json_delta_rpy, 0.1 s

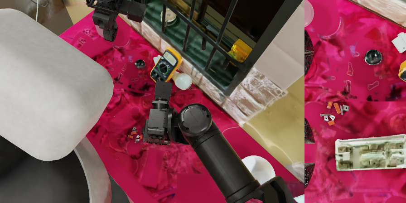R 256 -56 59, 0 0 -100, 62 -78 0, 29. L 390 317 118, 0 -1 -100, -89 -46 0, 1. Camera 119 -177 939, 24 25 -94, 73 -69 0

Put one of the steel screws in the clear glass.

{"right": {"position": {"x": -2.3, "y": 10.0, "z": -1.1}, "rotation": {"roll": -0.1, "pitch": 0.1, "yaw": -0.2}, "grip": 0.30}, "left": {"position": {"x": 6.0, "y": 12.8, "z": 1.3}, "rotation": {"roll": -0.1, "pitch": 0.1, "yaw": -1.8}, "grip": 0.00}}
